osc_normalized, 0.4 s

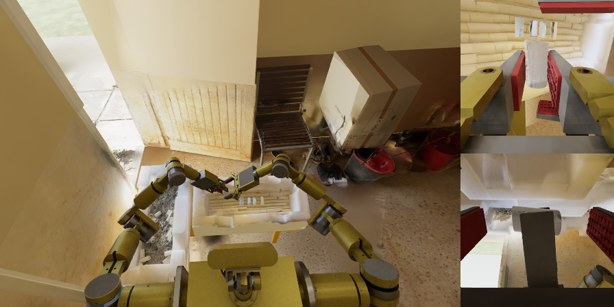R 505 49 277, 1 75 -66, -100 0 -1, 82. L 503 55 282, 10 -56 -82, 0 -83 56, 18. Camera -112 16 1328, 63 0 -77, -4 -100 -3

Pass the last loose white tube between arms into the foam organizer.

[-0.001, 0.000, -0.002, 0.005, -0.001, -0.008, 0.35, 0.004, 0.003, 0.002, 0.004, -0.005, 0.002, 0.89]
